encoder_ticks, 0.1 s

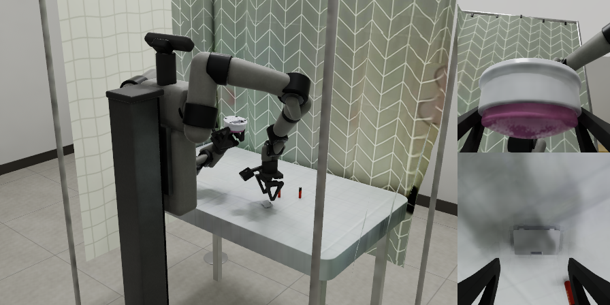R joints -73 47 -102 -102 -26 -3 -48, 326 -148 46, -1 -1 -100, 50 87 -1, 64. L joints -5 43 -53 -106 75 -48 -79, 318 3 270, -4 -65 76, -100 8 2, 79. Camera -1063 -1126 824, 72 60 -34, 64 -77 0
1223,2585,886,882,1755,2014,1499,64,1991,2540,1450,846,2899,1500,1154,79

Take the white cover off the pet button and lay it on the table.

1223,2588,891,882,1760,2007,1498,65,1989,2541,1452,845,2905,1503,1155,67
